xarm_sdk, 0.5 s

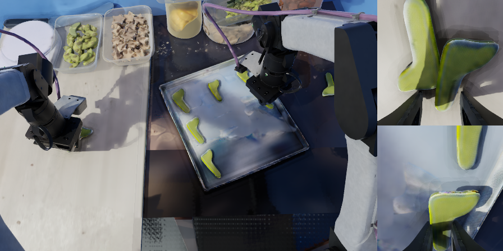R 390 -219 16, 3 0 -100, 50 -87 1, 16. L 350 258 13, -2 1 -100, -37 -93 0, 34. Camera -3 -3 688, 47 -3 -88, -15 -99 -5
right.set_servo_cartesian([389.9, -219.1, 16.4, 179.4, -1.5, 29.9])
right.set_gripper_position(155)
left.set_servo_cartesian([350.3, 258.4, 13.2, 179.8, 1.4, -21.6])
left.set_gripper_position(326)

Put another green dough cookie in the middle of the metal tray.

right.set_servo_cartesian([379.4, -220.7, 1.3, 180.5, 0.6, 29.4])
right.set_gripper_position(21)
left.set_servo_cartesian([350.2, 257.3, 13.2, 179.8, 0.4, -22.6])
left.set_gripper_position(327)
